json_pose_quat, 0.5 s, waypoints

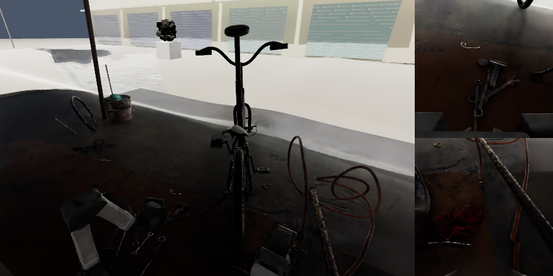R 329 -314 294, 72 -3 -70, -4 -100 1, 73. L 376 291 112, 82 31 -49, 36 -93 2, 31. Camera -185 -366 1010, 75 49 -45, 55 -84 0
{"right": {"position": [0.329, -0.314, 0.294], "rotation": [0.012, 0.921, -0.014, 0.389], "gripper": 0.073}, "left": {"position": [0.376, 0.291, 0.112], "rotation": [0.084, -0.847, -0.163, -0.500], "gripper": 0.031}}

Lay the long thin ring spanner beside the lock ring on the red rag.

{"right": {"rotation": [0.012, 0.921, -0.014, 0.388]}, "left": {"position": [0.362, 0.299, 0.070], "rotation": [0.089, -0.864, -0.157, -0.470]}}
